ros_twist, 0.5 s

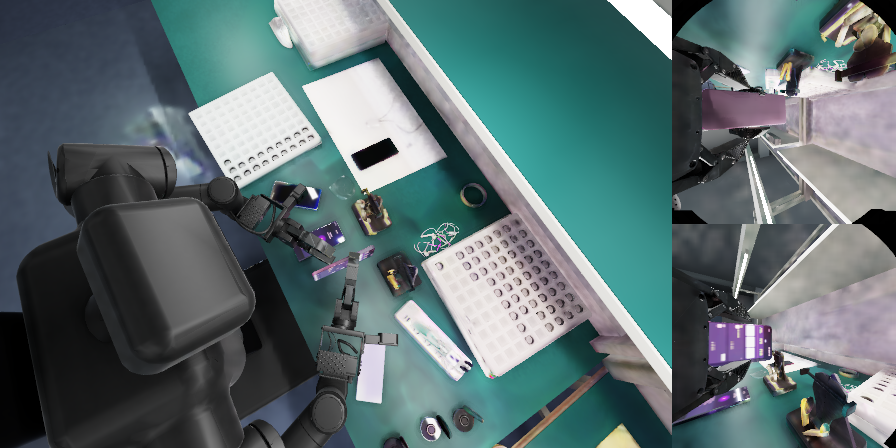R 317 -7 181, 59 80 -5, -1 -6 -100, 74. L 273 10 191, 54 -84 1, 0 0 100, 93. Camera 204 -114 926, 15 27 -95, 89 -46 1

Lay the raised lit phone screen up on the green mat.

right_twist: {linear: {x: -0.015, y: -0.037, z: -0.076}, angular: {x: -0.91, y: 0.03, z: 0.00}}
right_gripper: {position: 0.061}
left_twist: {linear: {x: -0.025, y: 0.152, z: -0.064}, angular: {x: 0.65, y: -0.23, z: -0.20}}
left_gripper: {position: 0.094}
